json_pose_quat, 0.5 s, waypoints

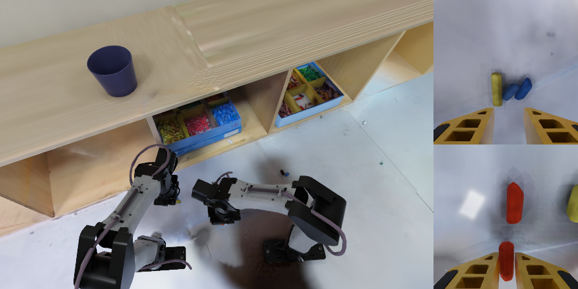R 112 1 28, -6 4 -100, 4 -100 -4, 10. L 201 179 55, 12 -3 -99, 98 -13 12, 22. Camera -99 31 913, 50 -3 -86, -6 -100 0
{"right": {"position": [0.112, 0.001, 0.028], "rotation": [0.020, -0.999, -0.023, 0.029], "gripper": 0.010}, "left": {"position": [0.201, 0.179, 0.055], "rotation": [0.051, 0.751, 0.658, 0.033], "gripper": 0.022}}

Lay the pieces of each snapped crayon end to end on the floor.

{"right": {"position": [0.110, -0.005, 0.018], "rotation": [0.006, -0.999, -0.017, 0.036], "gripper": 0.000}, "left": {"position": [0.195, 0.185, 0.045], "rotation": [0.039, 0.744, 0.667, 0.027], "gripper": 0.023}}
